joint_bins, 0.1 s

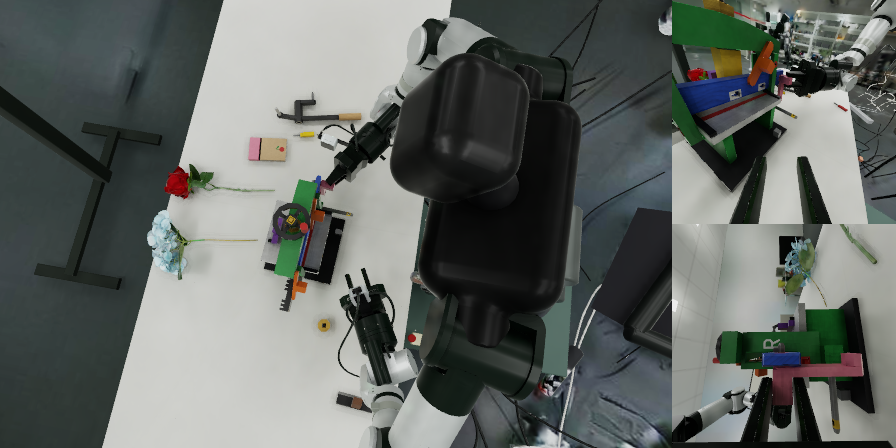R joints -40 -50 89 -67 -46 -64 -1, 285 -120 142, 51 86 -3, 0 -3 -100, 20. L joints -24 59 -85 -93 48 -44 101, 168 106 123, 47 -85 -26, -84 -52 17, 30. Camera 198 234 1250, 5 -22 -97, -98 -22 0

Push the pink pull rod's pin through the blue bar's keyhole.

128 128 128 128 128 128 128 91 128 128 128 128 128 128 128 89
